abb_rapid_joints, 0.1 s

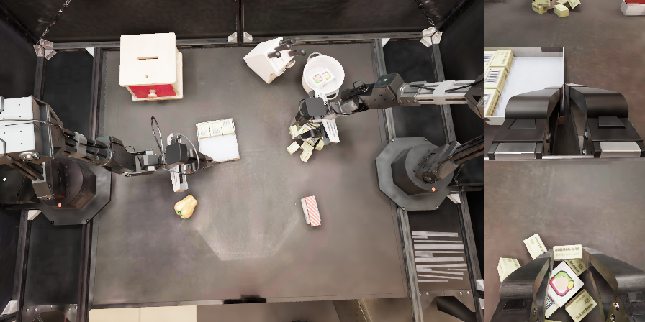R joints -42 2 55 86 34 -130, 131 -150 37, -14 69 -71, 98 20 0, 31. L joints 10 14 66 4 -53 1, 54 95 28, 10 -90 -42, -99 -11 1, 1. Camera -146 15 917, 22 -1 -98, -4 -100 0
T_ROB_R: MoveAbsJ [-42.2,1.9,54.9,86.1,33.7,-130.4], vmax, fine, tool0;
T_ROB_R: g_MoveTo 30.8;
T_ROB_L: MoveAbsJ [9.8,13.8,66.0,4.2,-53.2,0.6], vmax, fine, tool0;
T_ROB_L: g_MoveTo 0.8;

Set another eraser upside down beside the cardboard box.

T_ROB_R: MoveAbsJ [-42.2,1.9,54.9,86.0,33.8,-130.4], vmax, fine, tool0;
T_ROB_R: g_MoveTo 20.4;
T_ROB_L: g_MoveTo 0.0;
